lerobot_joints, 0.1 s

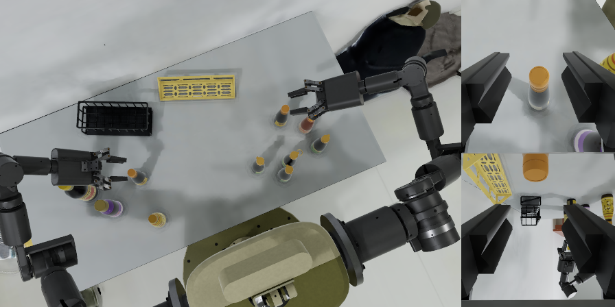R joints -89 41 107 -106 105 88 121, 406 -297 206, 27 81 -53, -95 31 0, 42. L joints -131 -71 110 -89 -80 109 64, 417 248 208, -21 -67 -71, -95 30 0, 42. Camera 121 34 1503, 17 -7 -98, -39 -92 0
{"right_j1.pos": -88.7, "right_j2.pos": 41.1, "right_j3.pos": 107.1, "right_j4.pos": -106.4, "right_j5.pos": 105.0, "right_j6.pos": 87.6, "right_j7.pos": 120.8, "right_grip.pos": 54, "left_j1.pos": -131.2, "left_j2.pos": -71.0, "left_j3.pos": 109.8, "left_j4.pos": -88.6, "left_j5.pos": -80.3, "left_j6.pos": 109.1, "left_j7.pos": 64.3, "left_grip.pos": 54}

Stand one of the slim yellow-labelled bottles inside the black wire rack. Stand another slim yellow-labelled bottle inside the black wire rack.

{"right_j1.pos": -88.8, "right_j2.pos": 41.4, "right_j3.pos": 106.7, "right_j4.pos": -106.0, "right_j5.pos": 104.6, "right_j6.pos": 87.3, "right_j7.pos": 120.1, "right_grip.pos": 56, "left_j1.pos": -130.5, "left_j2.pos": -71.0, "left_j3.pos": 109.9, "left_j4.pos": -88.7, "left_j5.pos": -79.9, "left_j6.pos": 108.6, "left_j7.pos": 64.9, "left_grip.pos": 56}
